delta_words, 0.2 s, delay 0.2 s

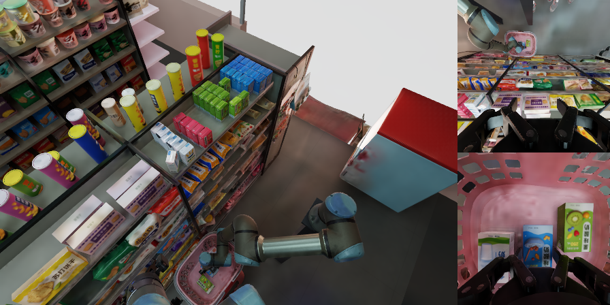R -142 1818 195, -2 100 -5, -65 -5 -76, 74. L -240 741 55, -38 88 29, -61 0 -79, 88. Camera 1055, 0 85 53, 100 0 0

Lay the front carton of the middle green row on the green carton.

R up 13 tipaway 0 close 1
